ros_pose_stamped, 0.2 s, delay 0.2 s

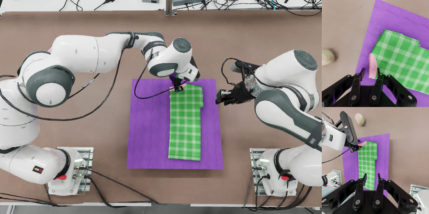R 235 -213 274, 2 35 -94, -4 -94 -35, 40. L 392 -30 100, -1 -1 -100, -96 -28 1, 46. Camera -39 31 1042, 32 2 -95, 0 -100 -2
right_pose: {position: {x: 0.2353, y: -0.2129, z: 0.2742}, orientation: {x: -0.984, y: 0.020, z: -0.008, w: 0.179}}
right_gripper: {position: 0.0402}
left_pose: {position: {x: 0.3917, y: -0.0305, z: 0.0999}, orientation: {x: 0.800, y: -0.600, z: -0.001, w: 0.005}}
left_gripper: {position: 0.0459}

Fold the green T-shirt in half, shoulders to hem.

right_pose: {position: {x: 0.2352, y: -0.2127, z: 0.2742}, orientation: {x: -0.984, y: 0.019, z: -0.008, w: 0.179}}
right_gripper: {position: 0.0397}
left_pose: {position: {x: 0.3984, y: -0.0375, z: 0.0876}, orientation: {x: 0.803, y: -0.595, z: 0.000, w: 0.001}}
left_gripper: {position: 0.0059}
